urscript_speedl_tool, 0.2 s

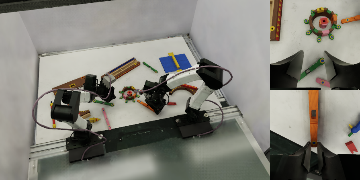R 130 1123 735, -16 98 11, 61 1 79, 14. L -142 1077 829, 66 51 55, 64 0 -77, 50. Camera 1148, 0 78 62, 100 0 0

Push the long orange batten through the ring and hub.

speedl(in_tool([0.001, -0.002, 0.003, -0.02, -0.02, -0.04]), a=5) # right
rq_move(255) # right
speedl(in_tool([0.000, 0.000, 0.000, 0.00, 0.00, 0.00]), a=5) # left
rq_move(106) # left
